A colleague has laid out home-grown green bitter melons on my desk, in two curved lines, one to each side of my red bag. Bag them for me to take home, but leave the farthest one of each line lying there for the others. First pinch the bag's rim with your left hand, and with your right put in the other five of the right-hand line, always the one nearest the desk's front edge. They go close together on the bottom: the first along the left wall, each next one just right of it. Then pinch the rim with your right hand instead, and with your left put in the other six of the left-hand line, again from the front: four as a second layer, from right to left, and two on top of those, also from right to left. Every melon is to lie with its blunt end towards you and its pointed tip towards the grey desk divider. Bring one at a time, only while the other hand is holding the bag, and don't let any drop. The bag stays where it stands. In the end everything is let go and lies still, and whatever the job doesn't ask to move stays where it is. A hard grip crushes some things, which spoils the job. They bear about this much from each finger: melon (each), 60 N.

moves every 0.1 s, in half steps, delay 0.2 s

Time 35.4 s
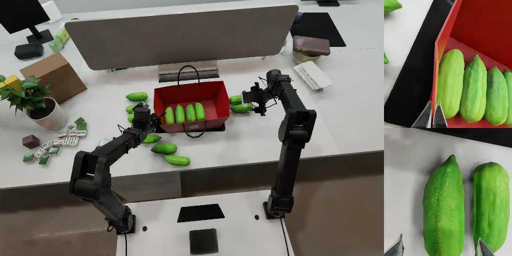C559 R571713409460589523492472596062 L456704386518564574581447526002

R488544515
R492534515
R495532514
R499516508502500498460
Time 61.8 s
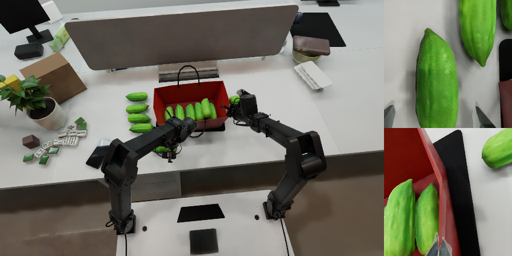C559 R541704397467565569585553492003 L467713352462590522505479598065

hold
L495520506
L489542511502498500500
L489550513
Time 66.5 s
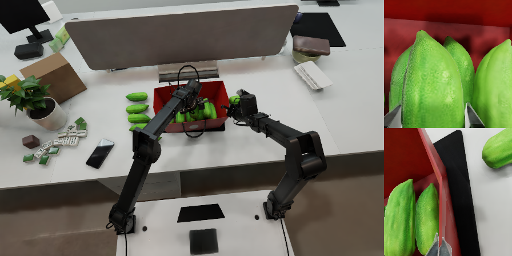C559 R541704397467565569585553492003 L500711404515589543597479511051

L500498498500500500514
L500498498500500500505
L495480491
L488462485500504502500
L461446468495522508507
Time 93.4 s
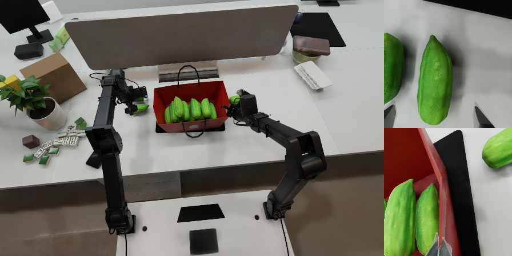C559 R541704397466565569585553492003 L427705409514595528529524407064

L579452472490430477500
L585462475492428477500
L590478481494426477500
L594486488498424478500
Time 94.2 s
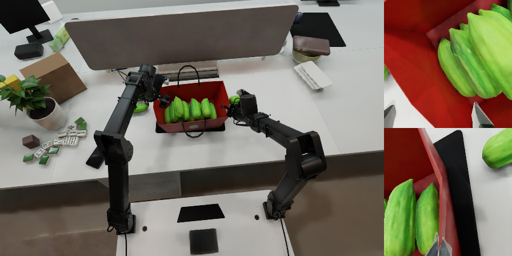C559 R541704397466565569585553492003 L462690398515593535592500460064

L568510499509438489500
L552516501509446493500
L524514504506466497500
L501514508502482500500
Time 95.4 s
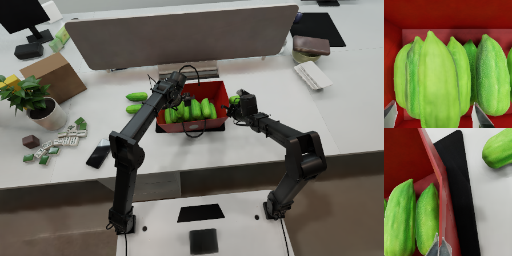C559 R541704397466565569585553492003 L481691397504589546599491507064

hold
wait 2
L505518507500498500500
L509538513500494500500
L508550515
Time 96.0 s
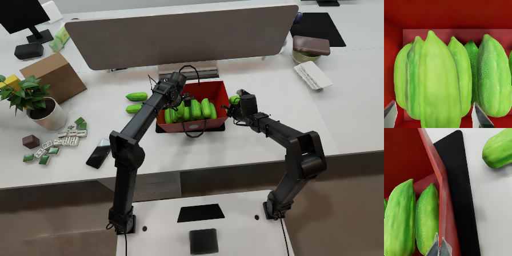C559 R541704397466565569585553492003 L481692397504589546599492508064

L507548513
L503536514
L501532514
L499518508500500500460
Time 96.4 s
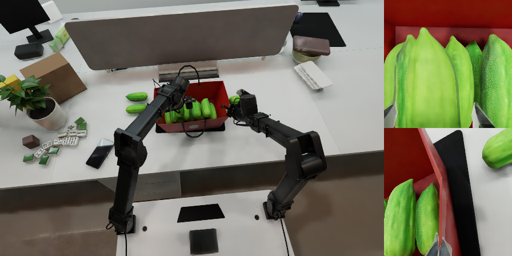C559 R541704397466565569585553492003 L482700399503589546599492510064

L498504502500500500460
L504498498498500498460
L506498499498502498460
L508482497500502498460
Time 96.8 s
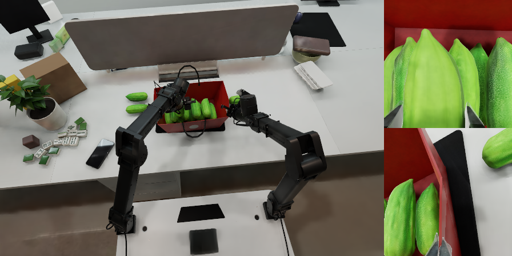C559 R541704397466565569585553492003 L481703400501589546599493511051

L513470495
L533466495
L551470495500500496490
L553484495
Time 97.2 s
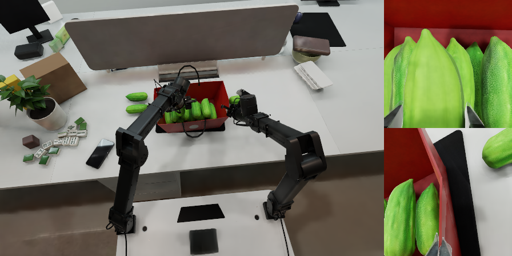C559 R541704397466565569585553492003 L483700400502589546599492510051

L543490494498500498490
L522506502
L509518509
L503524514
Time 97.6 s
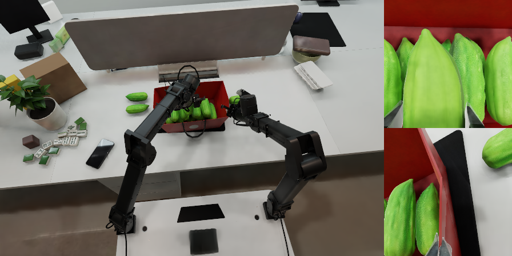C559 R541704397466565569585553492003 L493697399505589546599490509051

L500518516
L499508512
L499500508
L499496506
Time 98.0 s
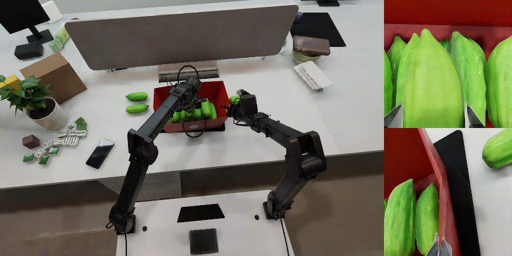C559 R541704397466565569585553492003 L494702400504589545599491510051

L499496506
L499496506
L499496506
L498496504
L498496504
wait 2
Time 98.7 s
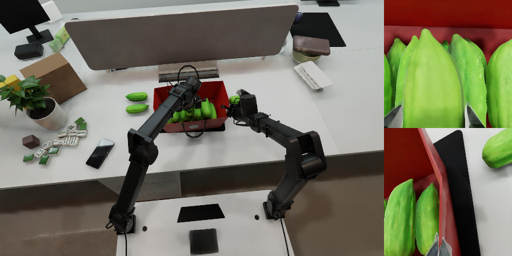C559 R541704397466565569585553492003 L494702401504589546599490510051

hold
hold
L500498498500500498514
L500500498500500498505
hold
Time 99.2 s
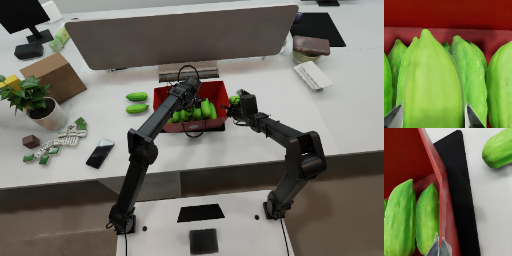C559 R541704397466565569585553492003 L494702401504589546599490510051

hold
hold
hold
hold
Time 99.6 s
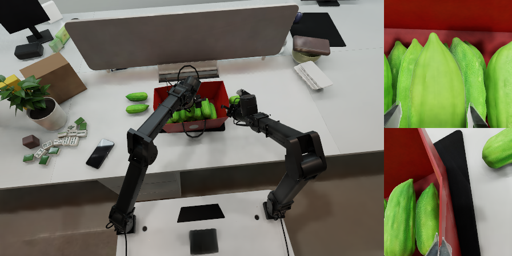C559 R541704397466565569585553492003 L494701401504588547599490510056

L499482492
L497464486
L491428473500502500513
L488406465502506500513
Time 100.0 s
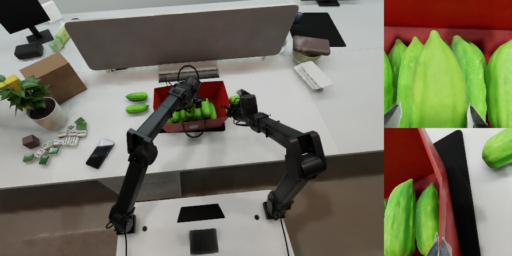C559 R541704397466565569585553492003 L493700400505589546599490510056

L469420467502516502508
L455448473500524504500
L429494490499542506500
L403522508501554508500
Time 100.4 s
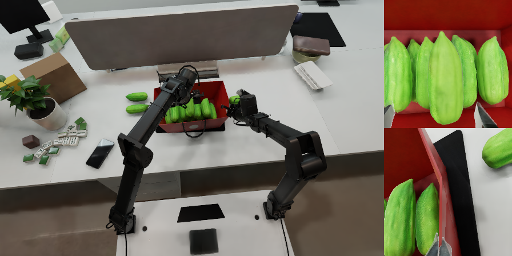C559 R541704397466565569585553492003 L490684395508588547599489504068

L391528523501566510496
L392524529501574514500
L395522527498576520500
L395524523496578524500
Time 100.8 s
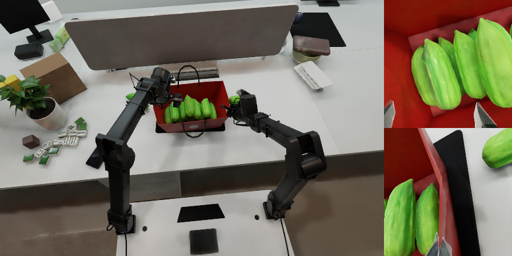C559 R541704397466565569585553492003 L469687396517589542596494474067

L395538519495578526500
L396546517497576526500
L401562520501574526500
L409574521503572528500
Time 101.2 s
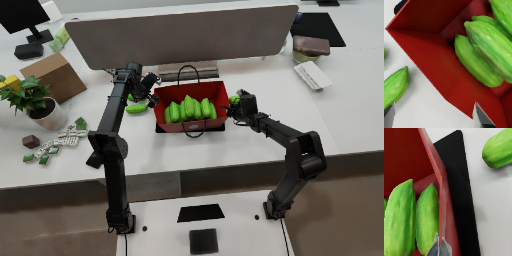C559 R541704397466565569585553492003 L447690402520592533575507435065

L421582526507568529500
L432584531509566529500
L446572533509554525500
L455562527508544519500
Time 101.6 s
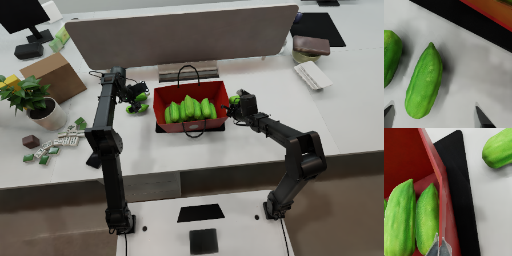C559 R541704397466565569585553492003 L427703407516595528541519411065

L476534518505526511500
L493514509504512504500
L504506502
L506506501
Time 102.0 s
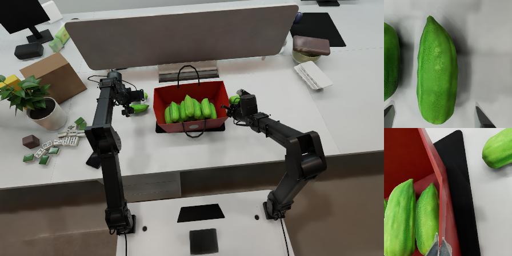C559 R541704397466565569585553492003 L419712411512595529518526405065

L506500501
L506500501
L504500500
hold
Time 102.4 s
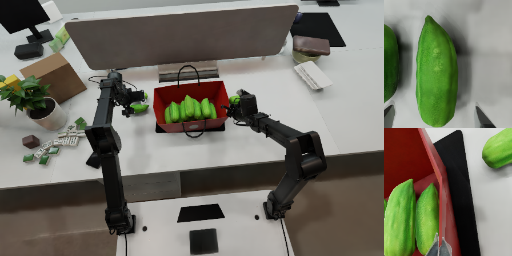C559 R541704397466565569585553492003 L420713411512595528517526405065

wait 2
L503520506500502498500
L507540513
L506550515
L505556513496502498500
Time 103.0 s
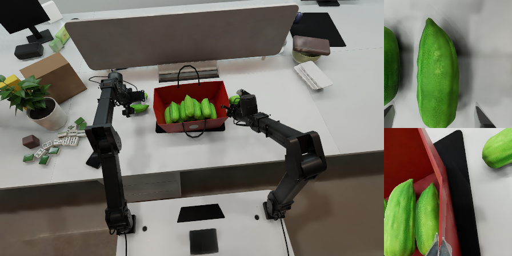C559 R541704397466565569585553492003 L420714412512595529516527405065

L505548513
L503542512
L501524506500500498460
L502508500500500498460
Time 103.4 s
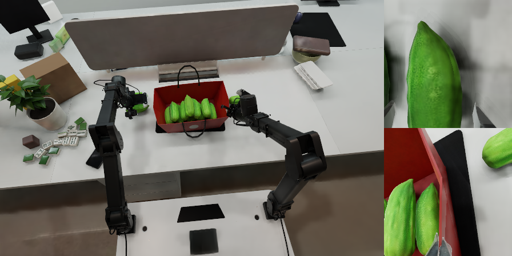C559 R541704397466565569585553492003 L421722414513595528515526405065

L502502498500500500460
L500500498498500500460
L503478492496492496460
L505460486495484491460
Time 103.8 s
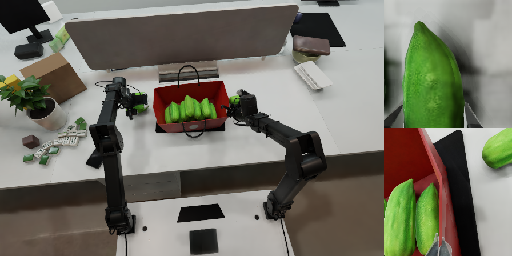C559 R541704397466565569585553492003 L421724415513595529515527405048

L515440475492462479490
L523422470491446469490
L533412469488434463490
L542418468484430460490
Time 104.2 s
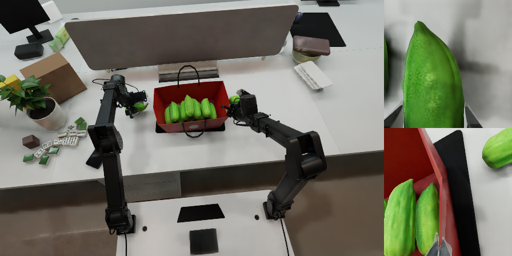C559 R541704397466565569585553492003 L422717411516595527530521407048

L554418463480428462490
L564412463482428464490
L580420464479428468490
L590430465477428467490
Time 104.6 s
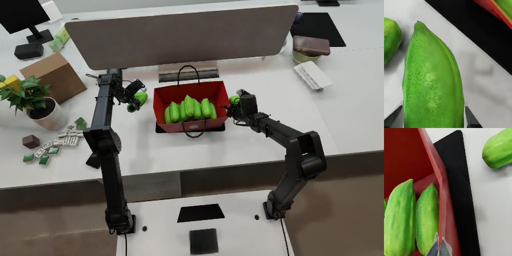C559 R541704397466565569585553492003 L430701405524593528569503428048

L606460471475432469490
L615478478473434469490
L622506489473440467490
L623524495473446467490
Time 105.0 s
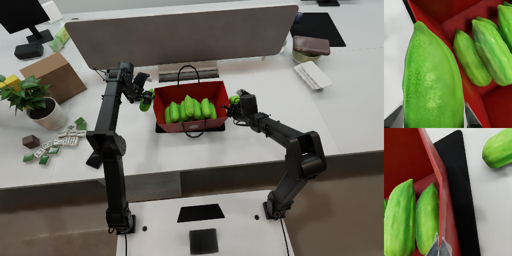C559 R541704397466565569585553492003 L448689400529592527591481464048

L610536504479454470490
L600540508483460472490
L573540512488470481490
L555536516495480485490
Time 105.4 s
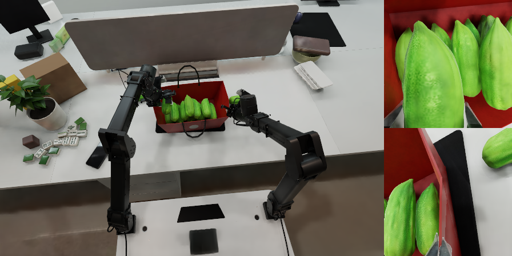C559 R541704397466565569585553492003 L471694397538589523592461496048

L533536513499488492490
L521532514498494496490
L511514513
L505508509
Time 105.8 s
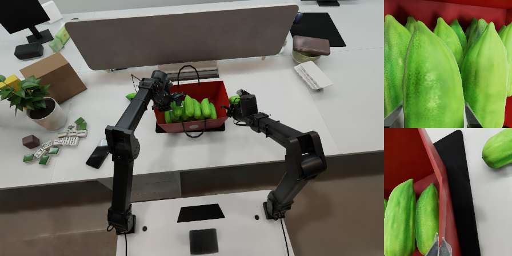C559 R541704397466565569585553492003 L480701398542588523589455509048

L503502506
L504500504
L504502504
L504502504
L504502504
hold
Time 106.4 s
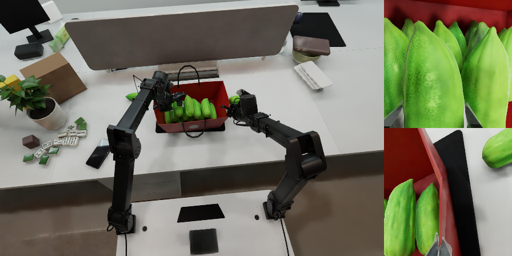C559 R541704397466565569585553492003 L481702399542587524589454509048

hold
hold
hold
L500500500500500500514
L500500500500500500506
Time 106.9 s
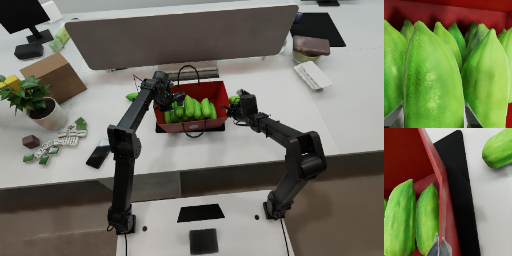C559 R541704397466565569585553492003 L481702399543587524588454510048

hold
hold
L498502498
hold
